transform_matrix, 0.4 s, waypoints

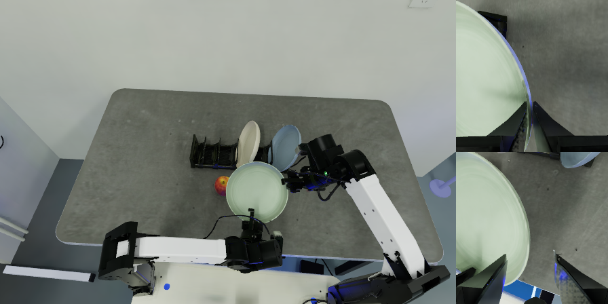R 277 -134 245, 21 31 -93, 27 -93 -25, 41. L 186 -26 149, 75 -18 -64, -65 -5 -75, 5. Camera -92 44 959, 55 4 -84, 9 -100 1
right matrix: 0.940 0.266 0.212 0.277 0.193 -0.930 0.313 -0.134 0.280 -0.253 -0.926 0.245; gripper: 0.041
left matrix: -0.102 -0.655 0.749 0.186 -0.983 -0.048 -0.176 -0.026 0.151 -0.754 -0.639 0.149; gripper: 0.005

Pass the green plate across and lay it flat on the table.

right matrix: 0.932 0.276 0.233 0.287 0.191 -0.924 0.330 -0.120 0.307 -0.263 -0.915 0.207; gripper: 0.024
left matrix: -0.103 -0.656 0.748 0.186 -0.983 -0.048 -0.177 -0.026 0.152 -0.754 -0.640 0.149; gripper: 0.000
